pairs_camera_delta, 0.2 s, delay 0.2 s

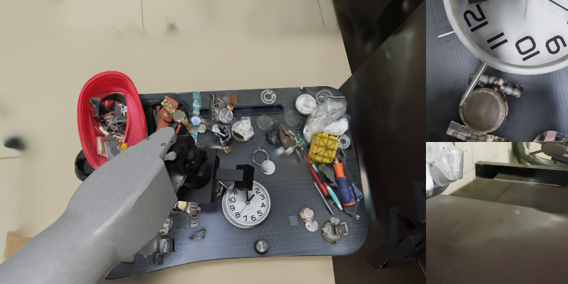R 339 103 618, -14 -78 62, 4 -63 -78, 89. L -7 88 731, 26 33 91, -12 94 -31, 41. Camera 806, 10 -29 -95

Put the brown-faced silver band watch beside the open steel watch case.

R: position x=+0 y=+0 z=+0 | L: position x=-10 y=-10 z=+15 rotation rx=+0.0 ry=+0.6 rz=+4.0 grip=+1
